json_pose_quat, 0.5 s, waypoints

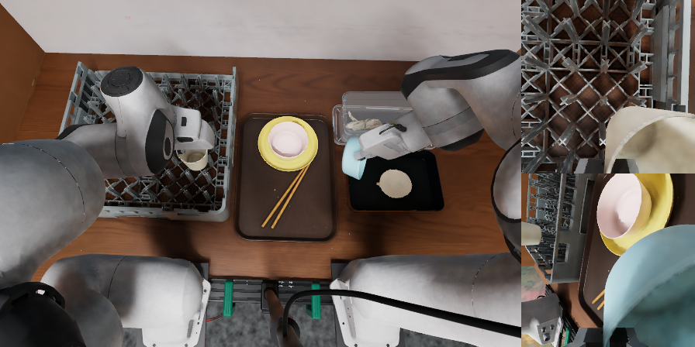R 312 -223 182, -21 74 -64, 19 -61 -77, 3. L 318 230 204, 0 -7 -100, 0 -100 7, 3. Camera 15 27 911, 32 0 -95, 0 -100 0
{"right": {"position": [0.312, -0.223, 0.182], "rotation": [0.420, -0.896, -0.131, 0.057], "gripper": 0.003}, "left": {"position": [0.318, 0.230, 0.204], "rotation": [0.035, 0.999, -0.002, 0.001], "gripper": 0.003}}

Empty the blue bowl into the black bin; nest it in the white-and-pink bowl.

{"right": {"position": [0.358, -0.151, 0.173], "rotation": [0.275, -0.943, 0.060, 0.176], "gripper": 0.000}, "left": {"gripper": 0.000}}
